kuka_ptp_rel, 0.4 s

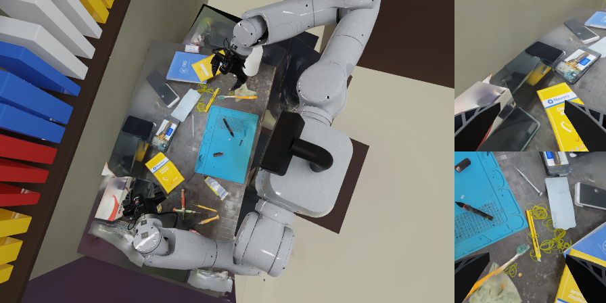R joints -28 6 5 -119 32 22 44, 319 -281 150, 22 41 -89, 95 -28 10, 89. L joints 98 -72 -111 -116 22 37 -74, 424 245 165, 62 -46 -64, -67 -73 -11, 84. Camera 126 130 1091, 6 -15 -99, -92 -40 0

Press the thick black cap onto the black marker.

R: PTP_REL {A1 -0.67, A2 -3.63, A3 0.17, A4 0.74, A5 -7.44, A6 -3.95, A7 5.32}
R: GRIP(81.6)
L: PTP_REL {A1 1.26, A2 5.70, A3 3.83, A4 0.78, A5 -4.66, A6 -3.18, A7 1.01}
L: GRIP(76.4)
